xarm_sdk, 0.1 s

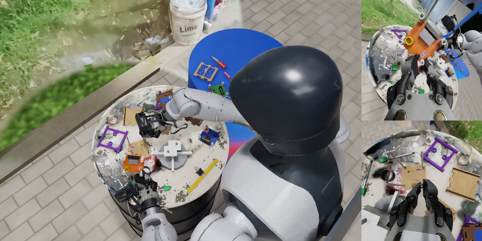R 515 70 69, 33 69 -65, 90 -43 0, 5. L 375 198 122, 87 -47 -13, -33 -77 55, 11. Camera -13 398 1192, 36 -37 -86, -72 -70 0
right.set_servo_cartesian([515.4, 69.6, 69.4, -180.0, -49.8, 64.7])
right.set_gripper_position(33)
left.set_servo_cartesian([374.5, 197.5, 122.3, 103.4, -55.2, 50.7])
left.set_gripper_position(75)

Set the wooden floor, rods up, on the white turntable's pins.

right.set_servo_cartesian([510.1, 65.1, 117.0, -180.2, -50.2, 63.8])
right.set_gripper_position(0)
left.set_servo_cartesian([374.6, 197.6, 122.3, 103.4, -55.2, 50.7])
left.set_gripper_position(0)
